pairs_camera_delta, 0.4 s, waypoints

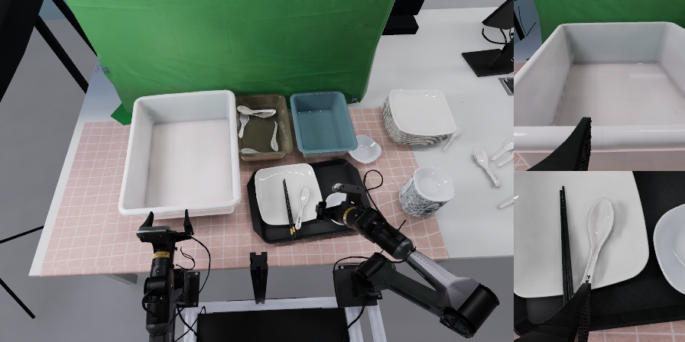R 245 125 959, -16 -2 99, 98 14 16, 100. L -270 137 924, -7 -76 64, 100 -5 5, 100. Camera 1055, -1 -48 -87

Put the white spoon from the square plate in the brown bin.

R: position x=-93 y=-9 z=+23 rotation rx=-6.2 ry=+18.5 rz=+7.2
